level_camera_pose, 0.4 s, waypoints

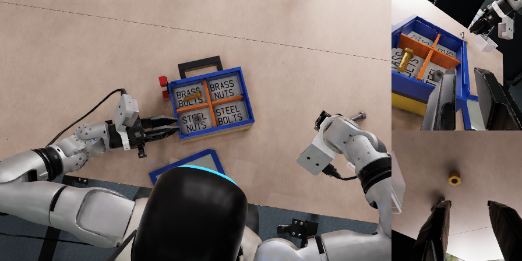R 282 849 161, 18 95 25, -80 -1 60, 37. L -47 817 163, 97 10 21, 23 -48 -84, 17. Camera 920, 0 98 18, 100 0 0
R570712290518595525420499560037 L488704291597510521523452416017

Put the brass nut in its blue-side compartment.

R575713290520595526419501559036 L485704274595508531527428436016
